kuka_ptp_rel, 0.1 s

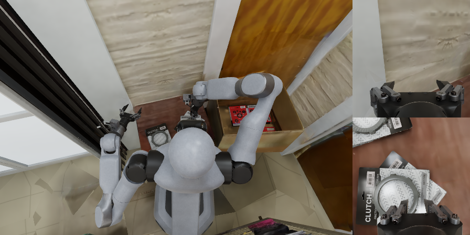R joints -108 -78 64 105 86 -26 -36, 397 -36 49, -2 14 -99, 100 9 -1, 35. L joints 100 -62 -72 -135 -42 35 21, 415 324 155, 92 -27 -29, -27 -96 3, 90. Camera -176 34 1165, 45 2 -89, 2 -100 -2

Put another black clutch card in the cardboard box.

R: PTP_REL {A1 -0.52, A2 -0.16, A3 -0.06, A4 -0.18, A5 0.01, A6 0.07, A7 0.34}
R: GRIP(34.2)
